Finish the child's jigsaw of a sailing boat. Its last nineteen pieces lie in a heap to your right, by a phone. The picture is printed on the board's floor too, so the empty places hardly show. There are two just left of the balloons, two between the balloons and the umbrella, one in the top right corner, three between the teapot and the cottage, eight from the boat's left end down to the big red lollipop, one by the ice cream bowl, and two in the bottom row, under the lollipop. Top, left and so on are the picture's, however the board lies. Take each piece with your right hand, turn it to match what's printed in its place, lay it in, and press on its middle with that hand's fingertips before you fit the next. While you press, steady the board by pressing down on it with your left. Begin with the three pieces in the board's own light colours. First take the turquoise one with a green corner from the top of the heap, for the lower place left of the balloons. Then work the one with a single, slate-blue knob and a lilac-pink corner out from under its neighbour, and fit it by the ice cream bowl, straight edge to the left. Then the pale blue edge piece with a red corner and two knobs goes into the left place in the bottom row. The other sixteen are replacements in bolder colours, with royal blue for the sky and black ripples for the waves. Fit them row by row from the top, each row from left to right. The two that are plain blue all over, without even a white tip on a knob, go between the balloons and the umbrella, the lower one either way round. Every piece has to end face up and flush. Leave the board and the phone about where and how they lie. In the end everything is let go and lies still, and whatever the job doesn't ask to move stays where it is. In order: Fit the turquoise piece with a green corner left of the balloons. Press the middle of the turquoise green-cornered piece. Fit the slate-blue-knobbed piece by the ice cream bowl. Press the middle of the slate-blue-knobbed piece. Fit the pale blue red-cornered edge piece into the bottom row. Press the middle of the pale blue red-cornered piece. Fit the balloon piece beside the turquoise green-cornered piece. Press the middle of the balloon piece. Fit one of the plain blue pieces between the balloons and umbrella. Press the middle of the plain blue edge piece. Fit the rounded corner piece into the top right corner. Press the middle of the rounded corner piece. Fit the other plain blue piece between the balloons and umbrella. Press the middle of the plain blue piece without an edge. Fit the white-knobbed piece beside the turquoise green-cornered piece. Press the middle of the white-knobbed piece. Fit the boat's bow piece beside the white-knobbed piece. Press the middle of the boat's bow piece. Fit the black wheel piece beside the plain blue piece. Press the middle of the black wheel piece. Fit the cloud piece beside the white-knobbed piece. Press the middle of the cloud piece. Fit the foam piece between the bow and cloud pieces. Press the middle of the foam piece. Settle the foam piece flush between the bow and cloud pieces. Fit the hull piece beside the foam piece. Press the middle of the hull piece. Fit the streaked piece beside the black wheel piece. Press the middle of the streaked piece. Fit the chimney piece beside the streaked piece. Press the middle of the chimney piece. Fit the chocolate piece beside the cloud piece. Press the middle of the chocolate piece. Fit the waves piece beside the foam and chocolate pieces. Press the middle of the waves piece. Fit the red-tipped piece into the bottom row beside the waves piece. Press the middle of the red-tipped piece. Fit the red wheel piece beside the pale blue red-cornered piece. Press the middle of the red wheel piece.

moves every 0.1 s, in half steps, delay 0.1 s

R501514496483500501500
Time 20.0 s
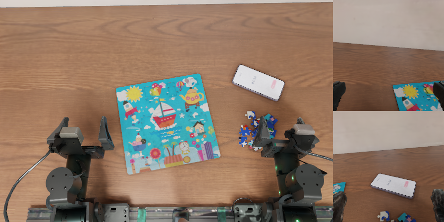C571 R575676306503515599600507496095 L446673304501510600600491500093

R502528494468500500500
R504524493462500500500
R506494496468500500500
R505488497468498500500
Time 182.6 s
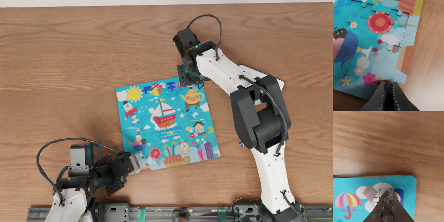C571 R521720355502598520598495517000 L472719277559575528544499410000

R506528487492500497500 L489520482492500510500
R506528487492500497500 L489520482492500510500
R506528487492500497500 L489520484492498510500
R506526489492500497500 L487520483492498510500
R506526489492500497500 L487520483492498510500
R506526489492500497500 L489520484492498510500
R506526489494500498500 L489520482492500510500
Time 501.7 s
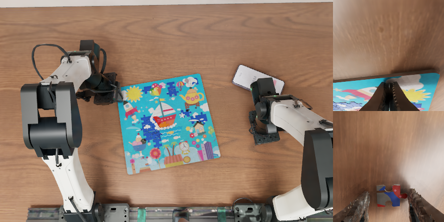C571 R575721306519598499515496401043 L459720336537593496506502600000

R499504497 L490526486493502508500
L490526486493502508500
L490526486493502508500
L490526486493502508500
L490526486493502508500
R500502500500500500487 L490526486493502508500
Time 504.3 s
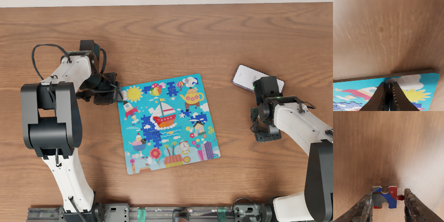C571 R575717308519598507515504401033 L459720336537593496506502600000

R499496504 L490526486493502508500
R501496504 L490526486493502508500
R501496504 L490526486493502508500
R499498504 L490526486493502508500
R499498504 L490526486493502508500
R501498504 L490526486493502508500
R501498504 L490526486493502508500
R499498504 L490526486493502508500
R491494501500484500500 L490526486493502508500
R484490499500468500500 L490526486493502508500
R470484494500454500500 L490526486493502508500
R458486486496446499500 L490526486493502508500
R451492477494442500500 L490526486493502508500
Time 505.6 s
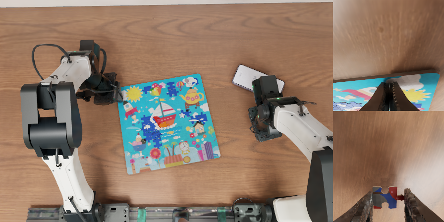C571 R573714310518598512528507404033 L459720336537593496506502600000

R451500471492442499500 L490526486493502508500
R450504467492442499500 L490526486493502508500
R452508461488442498500 L490526486493502508500
R452510461488442498500 L490526486493502508500
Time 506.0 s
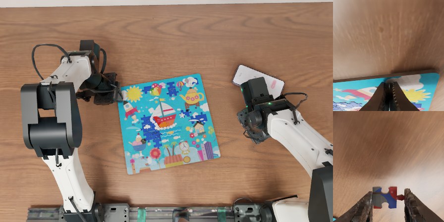C571 R565710309514597518555507417033 L459720336537593496506502600000

R451512463488442498500 L490526486493502508500
R452514461491442497500 L490526486493502508500
R453514459491442497500 L490526486493502508500
R454514460489444496500 L490526486493502508500
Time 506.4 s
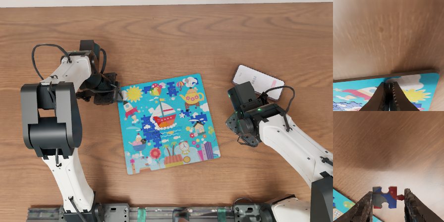C571 R556709307510597520577505436033 L459720336537593496506502600000

R454514461489444496500 L490526486493502508500
R455514464491444497500 L490526486493502508500
R454512466492442497500 L490526486493502508500
R454512466493442496500 L490526486493502508500
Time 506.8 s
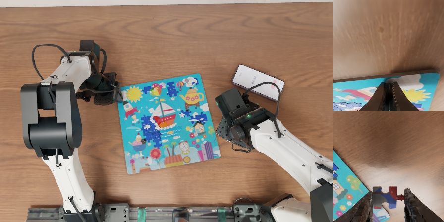C571 R548709304506598521592503460033 L459720336537593496506502600000

R453514463493442496500 L490526486493502508500
R454514466493442496500 L490526486493502508500
R453514470493442496500 L490526486493502508500
R453512472494442498500 L490526486493502508500
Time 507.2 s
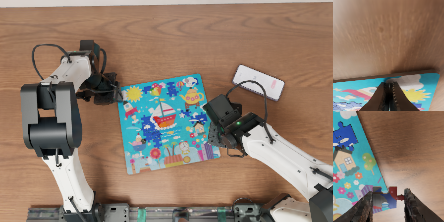C571 R541709301502598521599500488033 L459720336537593496506502600000

R449512475494442498500 L490526486493502508500
R446512478494442498500 L490526486493502508500
R443512481496442499500 L490526486493502508500
R440510484496442499500 L490526486493502508500
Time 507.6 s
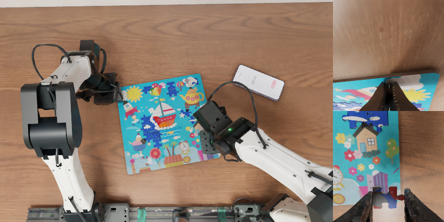C571 R534709298498598520599498516033 L459720336537593496506502600000

R441510482496440499500 L490526486493502508500
R441512482496440499500 L490526486493502508500
R441512482498440499500 L490526486493502508500
R441512482498440499500 L490526486493502508500
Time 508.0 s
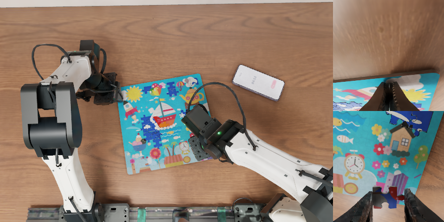C571 R526709296494598519590497544033 L459720336537593496506502600000

R439512482496440499500 L490526486493502508500
R439514482496440499500 L490526486493502508500
R439516480496440499500 L490526486493502508500
R440516478496440499500 L490526486493502508500
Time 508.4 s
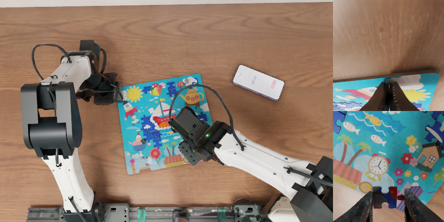C571 R518709294490598517574496567033 L459720336537593496506502600000

R440516478498440499500 L490526486493502508500
R439518480497440501500 L490526486493502508500
R442518479496440501500 L490526486493502508500
R442520479496440499500 L490526486493502508500
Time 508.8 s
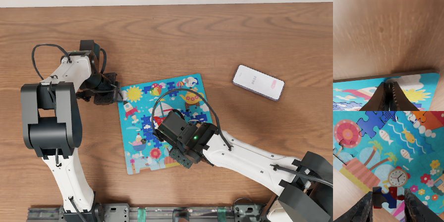C571 R509710292487598514552495585033 L459720336537593496506502600000

R441522476496440499500 L490526486493502508500
R441524474496438501500 L490526486493502508500
R445524475496442501500 L490526486493502508500
R458522480496456501500 L490526486493502508500
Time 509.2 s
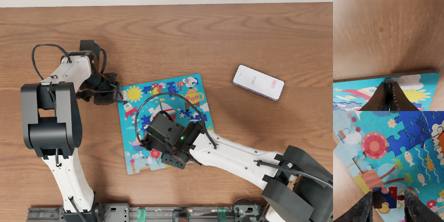C571 R501711291485598510526494596033 L459720336537593496506502600000

R463522479496458501500 L490526486493502508500
R465524480496460501500 L490526486493502508500
R465524480495460503500 L490526486493502508500
R472522482495470503500 L490526486493502508500
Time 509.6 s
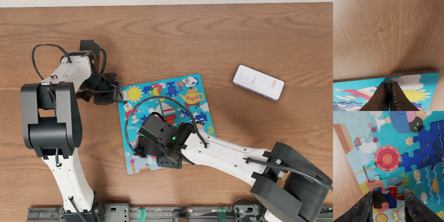C571 R497712289483598508507493600033 L459720336537593496506502600000

R476522484495462503500 L490526486493502508500
R476524484496454501500 L490526486493502508500
R480528485496462501500 L490526486493502508500
R486530485494474500500 L490526486493502508500
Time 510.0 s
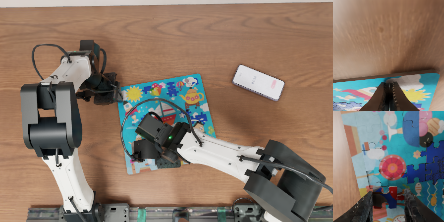C571 R494714289482598505490493599033 L459720336537593496506502600000

R488528485493484502500 L490526486493502508500
R490528486493490502500 L490526486493502508500
R492526485493494502500 L490526486493502508500
R497526484492494499500 L490526486493502508500
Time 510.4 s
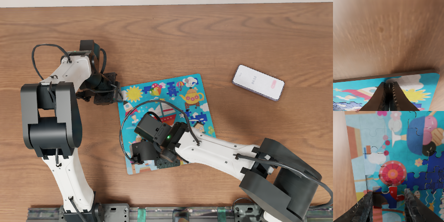C571 R493715289480598505483492598033 L459720336537593496506502600000

R500526481491496497500 L490526486493502508500
R502526482491496497500 L490526486493502508500
R500524481491496497500 L490526486493502508500
R500524481491496497500 L490526486493502508500
R501520484492496497500 L490526486493502508500
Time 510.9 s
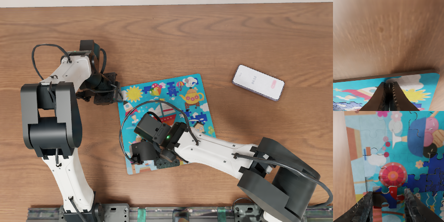C571 R493716289481598504483493598033 L459720336537593496506502600000

R499512489 L490526486493502508500
R500506494 L490526486493502508500
R501504496 L490526486493502508500
L490526486493502508500
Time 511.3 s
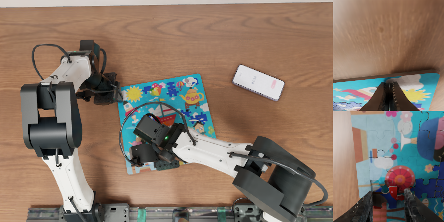C571 R492717287481598501481495598033 L459720336537593496506502600000

L490526486493502508500
L490526486493502508500
L490526486493502508500
L490526486493502508500
L490526486493502508500
L490526486493502508500
L490526486493502508500
L490526486493502508500
R501506498 L490526486493502508500
R501508498 L490526486493502508500
R501510496 L490526486493502508500
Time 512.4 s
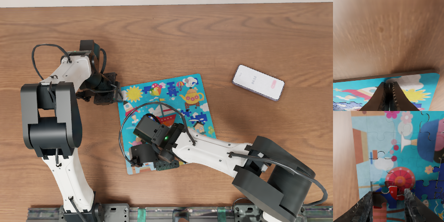C571 R492718287481598501481495598033 L459720336537593496506502600000

R503512497 L490526486493502508500
R503510497 L490526486493502508500
R505510497 L490526486493502508500
R503506497 L490526486493502508500
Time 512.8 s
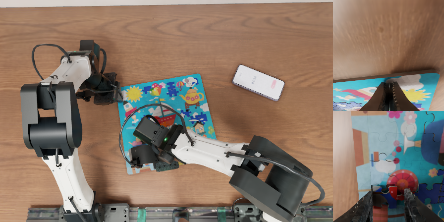C571 R492719287481598501480495598033 L459720336537593496506502600000

R503504499 L490526486493502508500
L490526486493502508500
L490526486493502508500
L490526486493502508500
L490526486493502508500
L490526486493502508500
L490526486493502508500
L490526486493502508500
L490526486493502508500
L490526486493502508500
L490526486493502508500
L490526486493502508500
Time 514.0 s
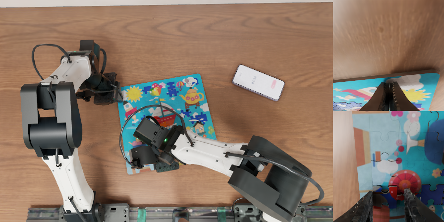C571 R492720286481598501481496598033 L459720336537593496506502600000

R500500500500500500514 L490526486493502508500
R500500500500500500509 L490526486493502508500
R498494499501500503500 L490526486493502508500
R499488497504500506500 L490526486493502508500
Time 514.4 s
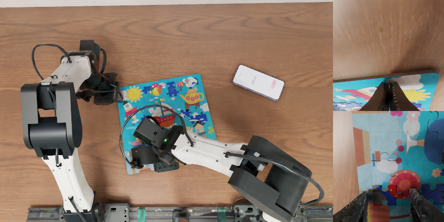C571 R492720286481598501481496598044 L459720336537593496506502600000

R496488494504500506500 L490526486493502508500
R494484492 L490526486493502508500
R494484492 L490526486493502508500
R494486494 L490526486493502508500
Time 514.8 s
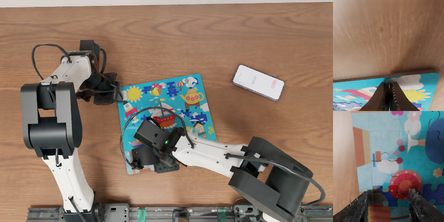C571 R492720286481598502481494598043 L459720336537593496506502600000

R494486494 L490526486493502508500
R496486494 L490526486493502508500
R495486496 L490526486493502508500
R494486500 L490526486493502508500
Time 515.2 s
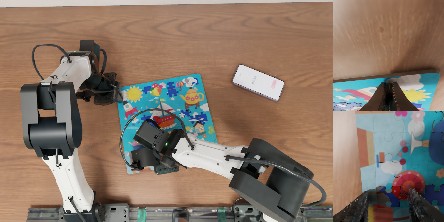C571 R492720285481598502481494598043 L459720336537593496506502600000

R493486502 L490526486493502508500
R495490503 L490526486493502508500
R496494501 L490526486493502508500
R497496501 L490526486493502508500
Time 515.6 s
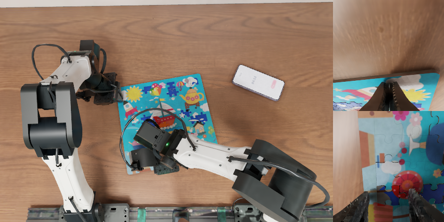C571 R492719285479598503481493598043 L459720336537593496506502600000

R497498501 L490526486493502508500
L490526486493502508500
L490526486493502508500
L490526486493502508500
R499498502 L490526486493502508500
R499498502 L490526486493502508500
L490526486493502508500
L490526486493502508500
L490526486493502508500
R499498502500500500460 L490526486493502508500
R499498502500500500460 L490526486493502508500
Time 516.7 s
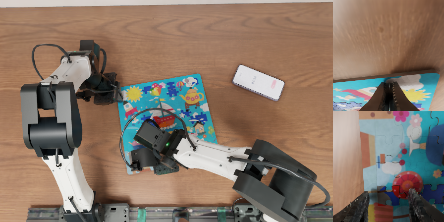C571 R492719285479598503481493598031 L459720336537593496506502600000

R499498502500500500482 L490526486493502508500
L490526486493502508500
L490526486493502508500
L490526486493502508500
R498498499 L490526486493502508500
R496500499 L490526486493502508500
R498502499 L490526486493502508500
R498504499 L490526486493502508500
R501508498499500497500 L490526486493502508500
R503510499 L490526486493502508500
R504516499 L490526486493502508500
R507520498497500495500 L490526486493502508500
R509526497496500492500 L490526486493502508500
R510530495494500492500 L490526486493502508500
R512534496495500490500 L490526486493502508500
R513536494495500490500 L490526486493502508500
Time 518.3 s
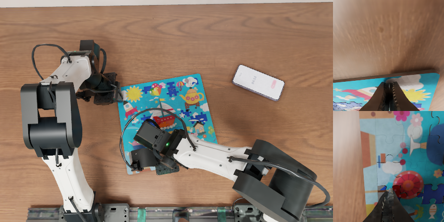C571 R492719285479598502481494598000 L459720336537593496506502600000

R510534495495500490500 L490526486493502508500
R510528495496500492500 L490526486493502508500
R509526497496500492500 L490526486493502508500
R508526496496500492500 L490526486493502508500
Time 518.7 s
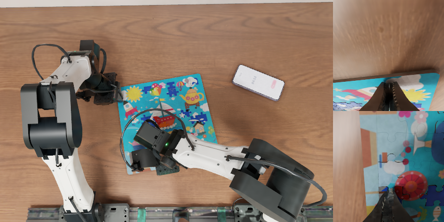C571 R492720285481598501481495598000 L459720336537593496506502600000

R508526496496498492500 L490526486493502508500
R508524496496500492500 L490526486493502508500
R508524496497500495500 L490526486493502508500
R508524496 L490526486493502508500
R509524497497500495500 L490526486493502508500
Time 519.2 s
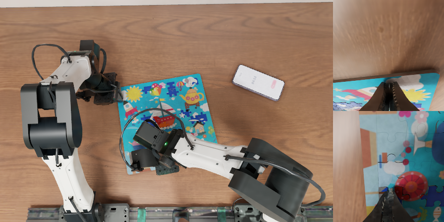C571 R492720285481598501481495598000 L459720336537593496506502600000

R509524497497500495500 L490526486493502508500
R509524497497500495500 L490526486493502508500
R508524494497498495500 L490526486493502508500
R508522494497498495500 L490526486493502508500
R508522494497498495500 L490526486493502508500
R509522497497500495500 L490526486493502508500
R503508499499500497500 L490526486493502508500
R497492501501500503500 L490526486493502508500
R492476504504500508500 L494510494499500504500
R487460508507500511500 L499492504502500501500
R485452508508500513500 L499476508508500501500
R482444511510500516500 L499462515512500502500
R493428527507504517540 L498442518518500502500
R504416544503508516540 L498422525525500502500
R508406558501510515540 L491410528529498501540
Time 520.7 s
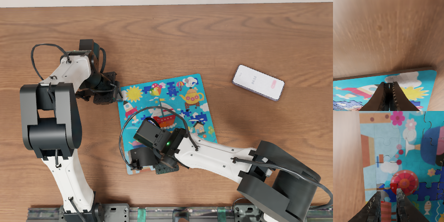C571 R492716286478598502482494598028 L459718337537593498506500600000

R505400567503510518540 L482410528527496501540
R504400563503510518540 L463418523525490502540
R508400559503510518526 L451424522525486502540
R508400559503508518511 L437426519523482501540
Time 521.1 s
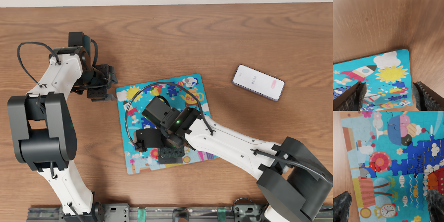C571 R496705295476597502491496600087 L455709340536593509502489599058

R510400560503508518500 L430430515520480503526
R510400560503508518500 L429436510518480502511
R512400559503508518500 L432438507518482504500
R510406554503508516500 L444442504518484504500
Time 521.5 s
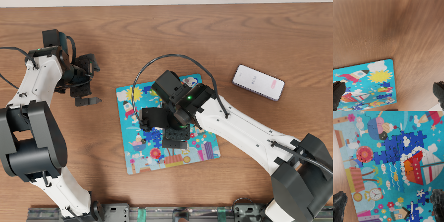C571 R499693305472596501499499600094 L442702342533592520490482598093

R510418547504506514500 L454448504516488503500
R506434538503504511500 L466454501514490503500
R504458525501502509500 L480464502510494501500
R504468520502502507500 L492466504509498503500
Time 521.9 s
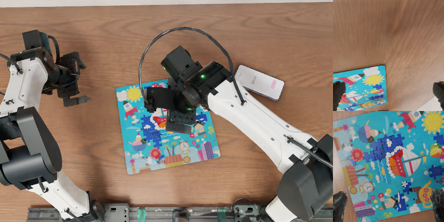C571 R501682312467594503504498600094 L434699342531592526483479596093

R505474516 L501468504509500503500
R506472521501502504500 L503468505509502503500
R504472520 L503468505510502501500
R504476518501502504500 L503468505510502501500
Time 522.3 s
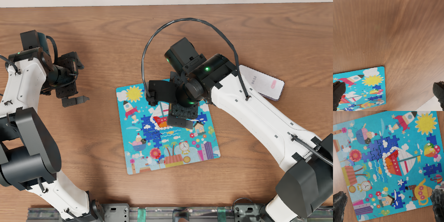C571 R502679314466594503506499600094 L433698342530592526482478596093

R503478516 L503474505508502503500
R503478516501502504500 L501484503
R505478516 L502496501
R504480512
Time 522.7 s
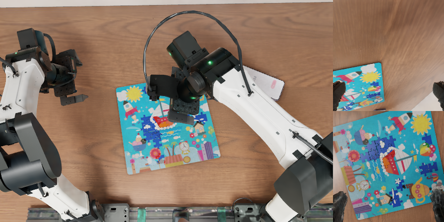C571 R502676316465594503507500600094 L433695342529591530482475595093

R502486507
R501490504
R501490504
R501490504
R501490504
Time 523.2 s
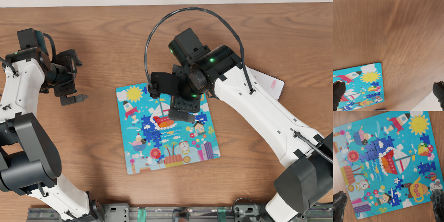C571 R502675317464593503508500600094 L433695342529591530482475595093

R501492504
R501496503
hold
hold
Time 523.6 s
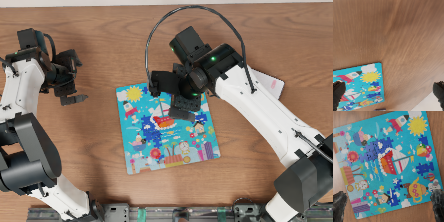C571 R502674318464593503507499600094 L433695342529591529482475595093

hold
hold
hold
hold
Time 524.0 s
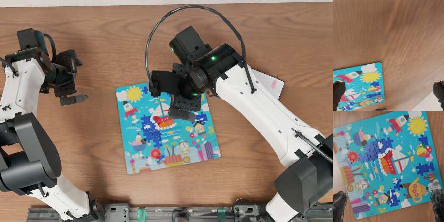C571 R503674318464593503507499600094 L433695342529591529482475595093

hold
hold
hold
hold
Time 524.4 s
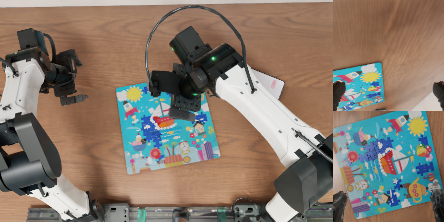C571 R503674318464593503507499600094 L433695342529591529482475595093

hold
hold
hold
hold
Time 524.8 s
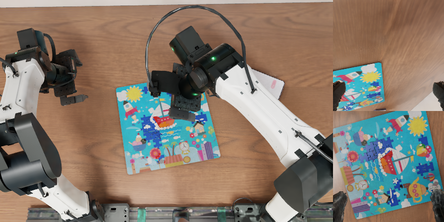C571 R503674318464593503507499600094 L433695342529591529482475595093

done
